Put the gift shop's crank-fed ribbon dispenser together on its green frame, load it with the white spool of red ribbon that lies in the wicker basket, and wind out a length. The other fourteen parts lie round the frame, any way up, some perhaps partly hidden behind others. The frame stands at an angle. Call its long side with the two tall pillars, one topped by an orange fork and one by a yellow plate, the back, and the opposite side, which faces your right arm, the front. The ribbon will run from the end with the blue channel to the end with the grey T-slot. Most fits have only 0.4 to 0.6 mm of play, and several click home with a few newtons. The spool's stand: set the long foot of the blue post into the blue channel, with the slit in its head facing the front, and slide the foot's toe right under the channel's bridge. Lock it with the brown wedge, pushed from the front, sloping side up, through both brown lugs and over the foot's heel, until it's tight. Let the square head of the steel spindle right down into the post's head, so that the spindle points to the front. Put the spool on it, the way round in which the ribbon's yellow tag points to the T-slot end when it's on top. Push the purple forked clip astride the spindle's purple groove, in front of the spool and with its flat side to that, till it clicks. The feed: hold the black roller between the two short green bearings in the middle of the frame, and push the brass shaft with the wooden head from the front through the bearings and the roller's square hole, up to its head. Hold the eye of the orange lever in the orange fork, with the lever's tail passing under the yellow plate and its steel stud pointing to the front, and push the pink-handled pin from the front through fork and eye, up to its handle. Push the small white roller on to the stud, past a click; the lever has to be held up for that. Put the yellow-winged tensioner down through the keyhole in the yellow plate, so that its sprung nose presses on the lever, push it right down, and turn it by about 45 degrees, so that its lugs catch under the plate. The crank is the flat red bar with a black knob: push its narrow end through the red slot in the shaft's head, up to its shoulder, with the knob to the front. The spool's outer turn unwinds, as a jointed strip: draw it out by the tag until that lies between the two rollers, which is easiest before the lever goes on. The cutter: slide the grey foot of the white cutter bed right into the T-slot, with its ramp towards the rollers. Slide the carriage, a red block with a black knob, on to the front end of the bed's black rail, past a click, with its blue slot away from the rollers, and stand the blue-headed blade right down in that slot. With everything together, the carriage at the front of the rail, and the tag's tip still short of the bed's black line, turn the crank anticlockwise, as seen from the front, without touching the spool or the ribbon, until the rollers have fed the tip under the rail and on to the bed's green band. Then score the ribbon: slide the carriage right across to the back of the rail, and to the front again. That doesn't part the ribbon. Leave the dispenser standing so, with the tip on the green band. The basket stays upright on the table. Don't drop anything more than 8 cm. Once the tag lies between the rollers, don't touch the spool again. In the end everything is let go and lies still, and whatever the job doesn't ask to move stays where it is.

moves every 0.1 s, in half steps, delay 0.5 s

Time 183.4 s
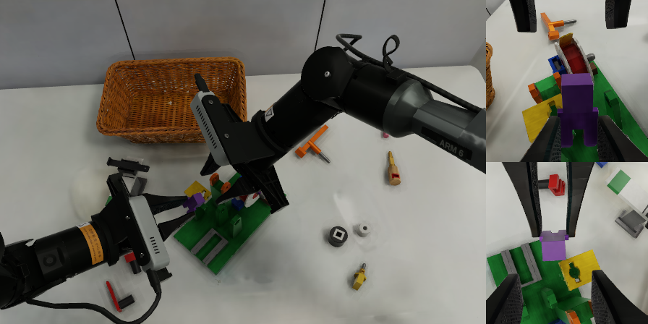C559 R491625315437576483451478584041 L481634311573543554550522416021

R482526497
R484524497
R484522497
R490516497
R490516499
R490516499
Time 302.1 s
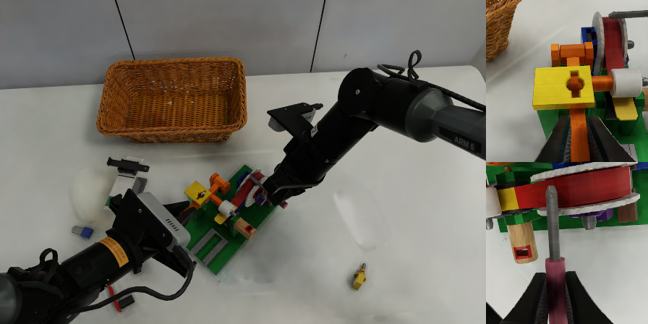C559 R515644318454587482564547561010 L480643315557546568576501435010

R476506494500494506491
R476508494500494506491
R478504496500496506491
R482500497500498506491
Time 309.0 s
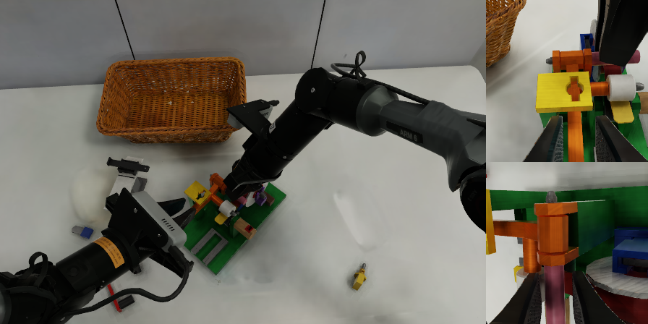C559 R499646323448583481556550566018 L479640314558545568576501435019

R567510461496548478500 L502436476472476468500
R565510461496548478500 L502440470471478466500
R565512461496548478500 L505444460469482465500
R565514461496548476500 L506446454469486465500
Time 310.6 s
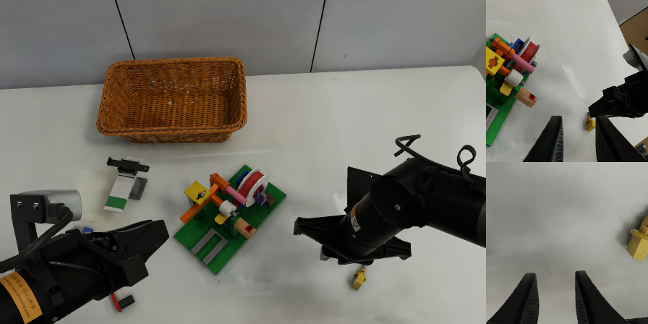C559 R538651297485599501597515480021 L477606291562546563572435476019

R525512490501514492500
R523510490501514492500
R523508492503512492500
R521508494503512492500
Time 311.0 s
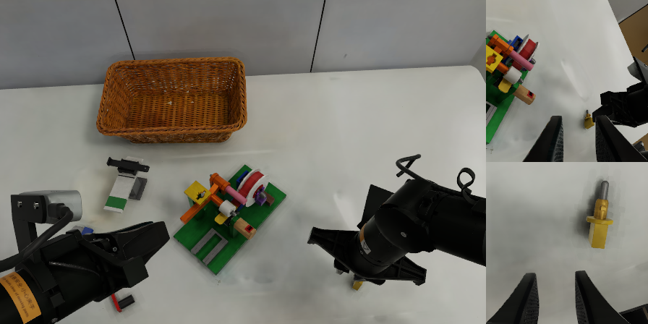C559 R544655293493600501593507464021 L477606291563546563572435476019

R521508494503510492500
R521508494500510494500
R516504495500506494500
R512502499
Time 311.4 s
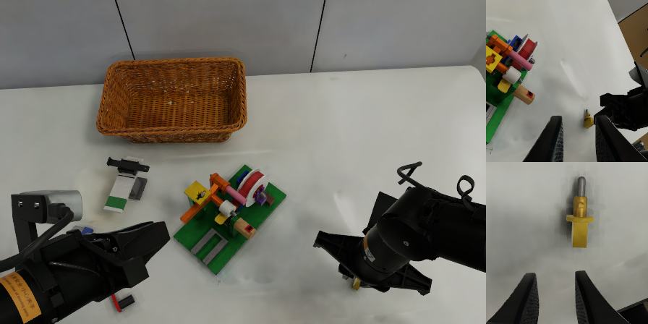C559 R547657291497600501590503458021 L477606291563546563572435476019

R510500501
R510500501
R510500501
R508500501
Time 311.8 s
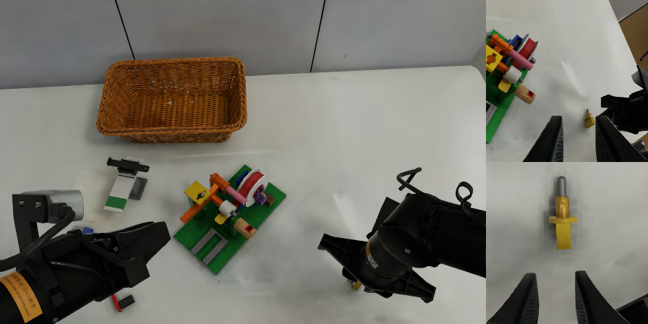C559 R549658289499600501588501453021 L477606291563547563572435476019

R508500501
R504500500
hold
hold
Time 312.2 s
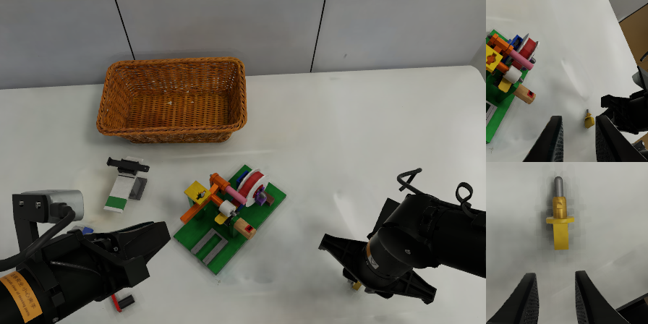C559 R549658289500600501588501452021 L477606291563547563572435476019

hold
R502520500502500502500
R504536500
R502538502
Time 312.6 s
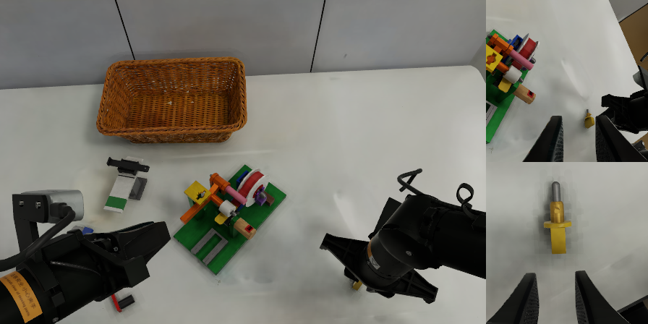C559 R550658290501600502588500452021 L477606291563547563572435476019

R500538506
R500534506
R500532504
R500528504
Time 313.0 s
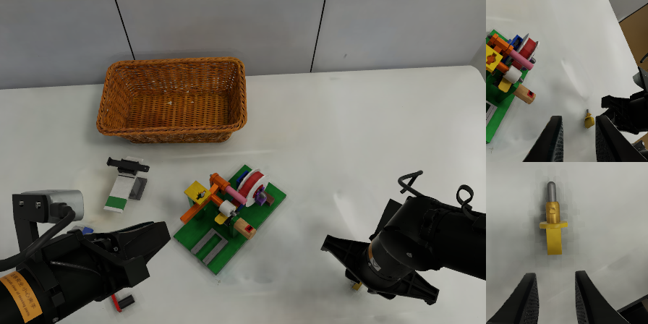C559 R550659289501600502588500452021 L477606291563547563572435476019

R502520502
R502520502
R502520502
R502522502
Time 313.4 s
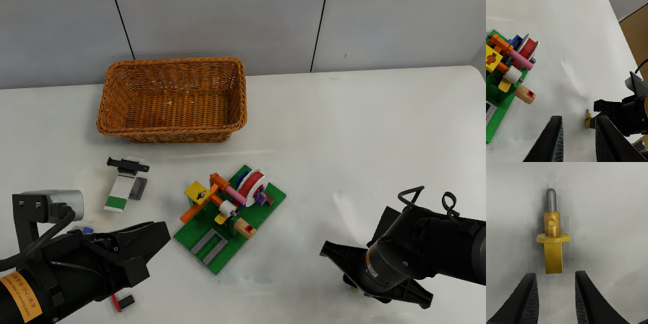C559 R550665289500600503588501452021 L477606291563547563572435476019

R502522502
R502516502
R502510500
R504508500
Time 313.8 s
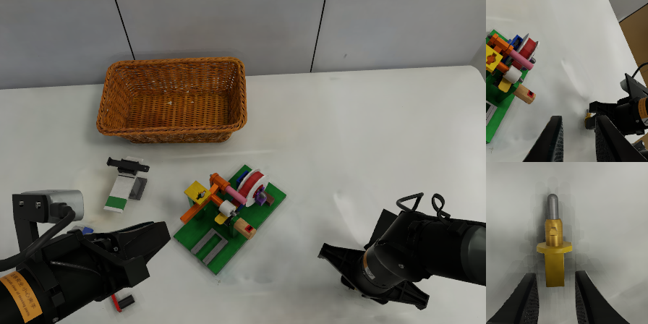C559 R550667289500600503588502453021 L477606291563547563572435476019

R504508500
R504506500
R502506500
R502504500
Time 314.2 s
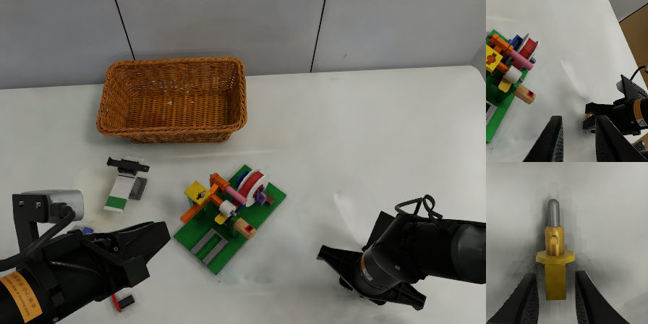C559 R550670290500600503588502453021 L477606291563547563572435476019

hold
hold
hold
hold
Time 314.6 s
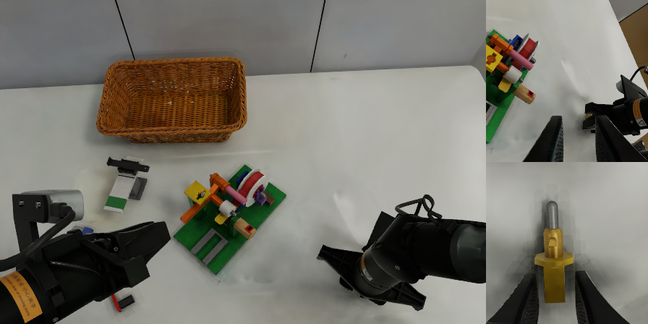C559 R550670290500600503588502452021 L477606291563547563572435476019

R500500500500500500478
R500500500500500500478
R500500500500500500491
R500500500500500500491
R500500500500500500491
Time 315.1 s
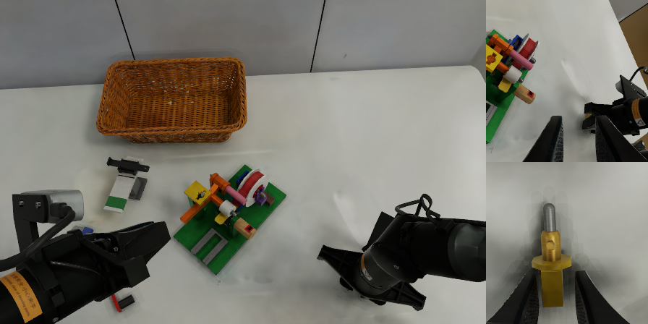C559 R550670290500600502588501452021 L477606291563547563572435476019

R500482500 L504510502486494497506
R498462500 L507520507472488494506
R486456503506486506491 L511528509463482491511
R471458508511472511491 L513530509459482491509
R459468511515460515491 L513530509457480490506
R453472512517456517491 L513528509457482490500
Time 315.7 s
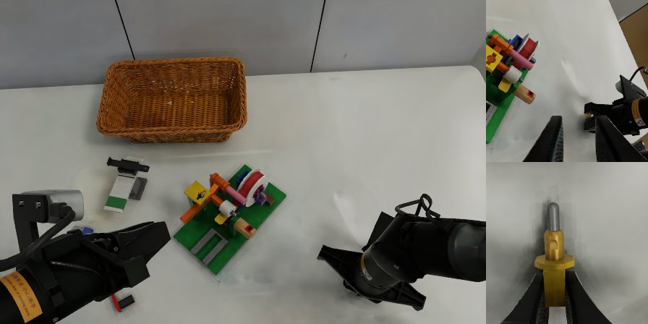C559 R550670290500600502588501452009 L477606291563547562572435477020

R449476514518454520491 L513530507457482490500
R447480516520454522491 L513530507459482491500
R447482514522454520491 L514530505459482491500
R449482510523456518491 L514528505459482491500
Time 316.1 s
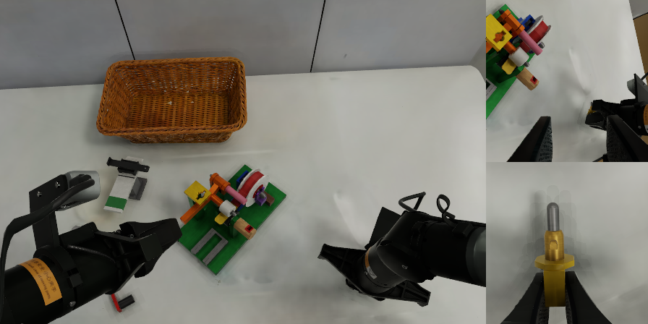C559 R550666290498600505591504460009 L479610292559556558571430496032

R451482506523456516491 L516528505459482491500
R451480506525456516491 L516528505457482490500
R453478506527456516491 L516528505457482490500
R453476506527458518491 L516530503457482490500
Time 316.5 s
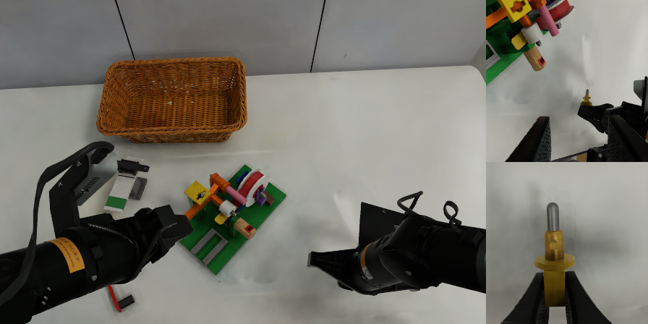C559 R543664292488599512598514484009 L481615294556567549567428521033

R451474506527458516491 L516528503457482490500
R451472506529458516491 L516528503457482490500
R449470506529458516491 L516526503457482490500
R447470506531458515491 L516526503457482490500
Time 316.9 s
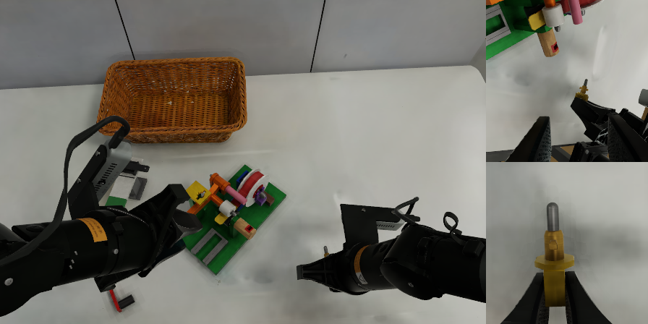C559 R537662293477596519597521511009 L483621295554575538560434544033

R445470508533460515491 L516526503457482490500
R443470507533460515491 L516526501457482490500
R443472509535460513491 L516524501457482490500
R445474512537460511491 L516524501457482490500
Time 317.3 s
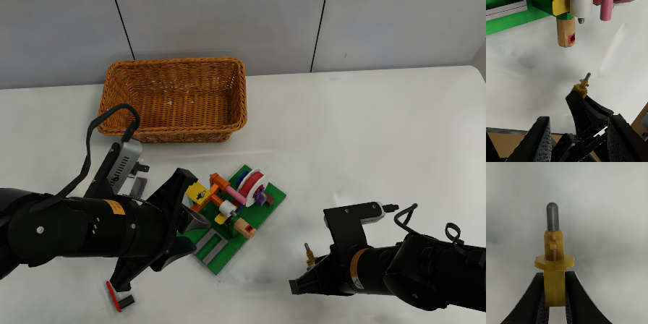C559 R531660294466591524590524536009 L486626297555580525552444565033

R447476512537462511491 L510516499470486494500
R447474510539462509491 L506508494482494495500
R447472508540464507491 L503500492492498497500
R449472510542466507491 L502498494
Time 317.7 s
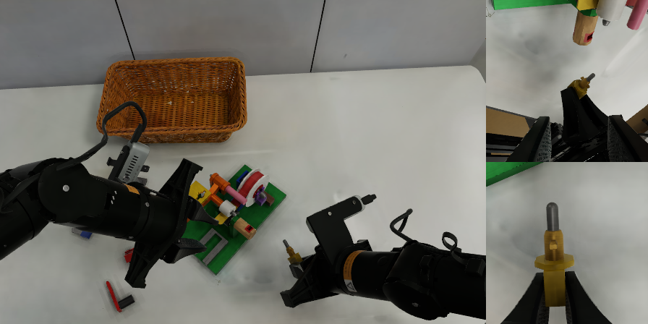C559 R523657295454584530578523558009 L488630298556582512542459581033

R451470512541470509491 L502498494
R453468512541472509491 L500500494
R467474507530482506491 L500500494
R471476506528484504491 L500500496
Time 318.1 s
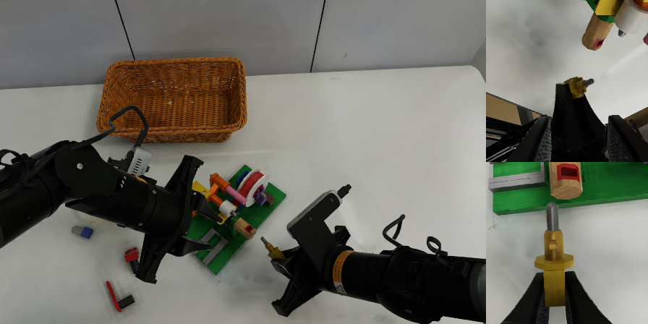C559 R515654296444575534563512577009 L490633299558581505534470589033

R475478506528486504491
R473476506528486506491
R479478506522490506491
R482480505520492506491
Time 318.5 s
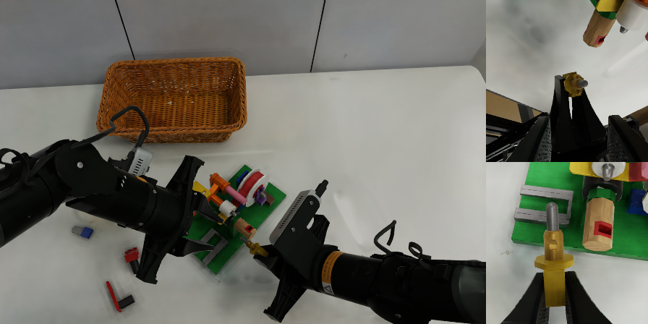C559 R508651298435566538548496588009 L490632299559581504534471589033

R484480505520492504491
R482480505522492504491
R482480505522492504491
R484482505518492503491
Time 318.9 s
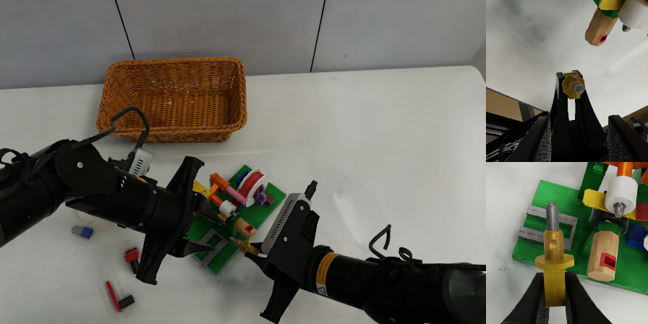C559 R505649298432560541540485590009 L490632298559581503534471589033

R490484503512496503491
R494486504506498504491
R494488502504500504491
R494488502
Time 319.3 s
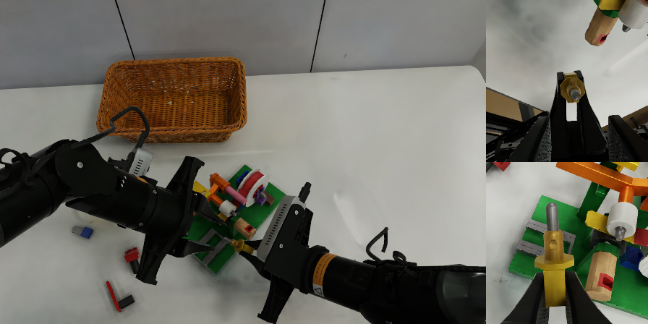C559 R503647299429556543536476590009 L490632298559581503534471589033

R494490502
R494490502
R496490502
R498494502
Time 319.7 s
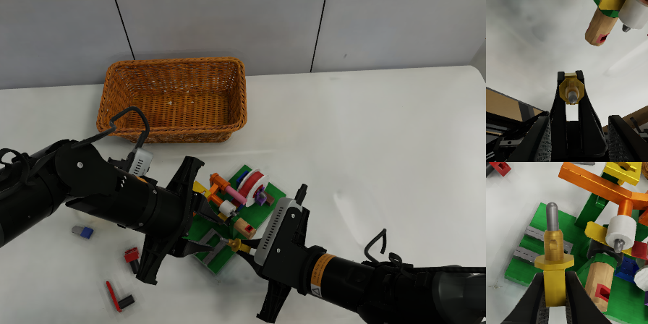C559 R502647299428554544533472590009 L490632298559581503534471589033

R498496502
R498496502
hold
hold
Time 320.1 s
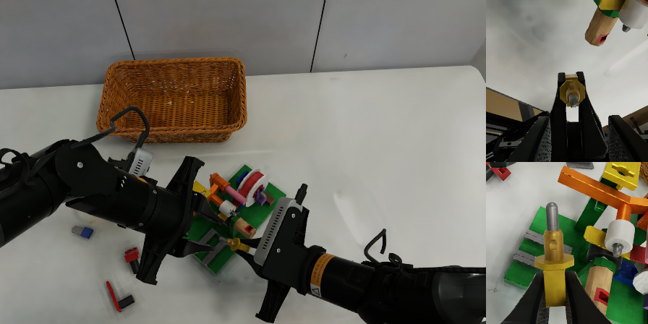C559 R501646299427553544533471590009 L490632298559581503534471589033

L510514499
L518524499498500498500
L518524499
L520524504
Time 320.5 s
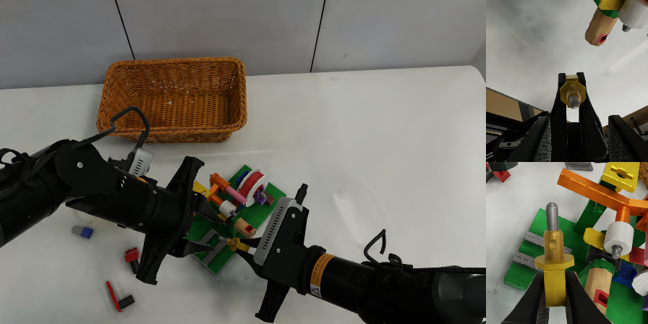C559 R501646299427552544534471590009 L490632298559581503534471589033

L517522507
L515520507
L511514507
L509514507
